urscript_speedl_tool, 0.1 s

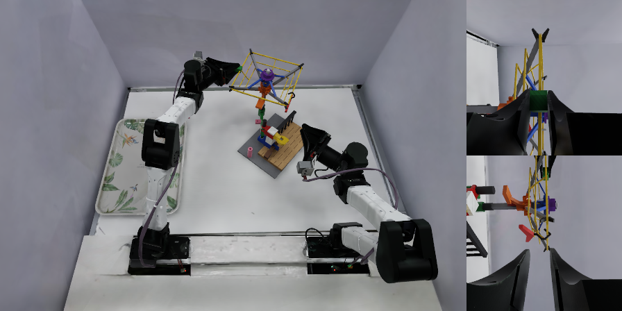R 235 711 504, -78 0 63, 0 -100 1, 24. L 7 696 793, 68 0 73, 1 -100 -1, 18. Camera 959, 0 87 50, 100 0 0

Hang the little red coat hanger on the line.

speedl(in_tool([0.000, 0.000, 0.000, 0.00, 0.00, 0.00]), a=5) # right
rq_move(179) # right
speedl(in_tool([-0.063, -0.006, 0.043, 0.00, 0.00, 0.00]), a=5) # left
rq_move(255) # left
